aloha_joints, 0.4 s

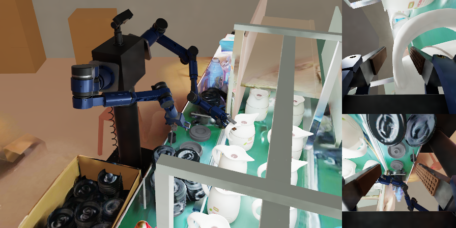R joints 2 14 -112 -50 -53 -52, 414 -225 318, 0 57 -82, -100 -1 0, 67. L joints 35 76 -66 -123 -48 143, 663 75 186, 86 -51 -7, 5 21 -98, 47. Torso joints 118. Base. Camera 820 -1442 1283, -29 77 -56, 94 35 0
[0.615, 1.325, -1.148, -2.145, -0.839, 2.495, 0.62, 0.038, 0.252, -1.960, -0.877, -0.930, -0.909, 0.89, 0.118, 0.000, 0.000, 0.000]

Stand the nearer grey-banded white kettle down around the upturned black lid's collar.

[0.616, 1.325, -1.149, -2.147, -0.836, 2.497, 0.03, 0.038, 0.252, -1.960, -0.877, -0.930, -0.909, 0.92, 0.118, 0.000, 0.000, 0.001]
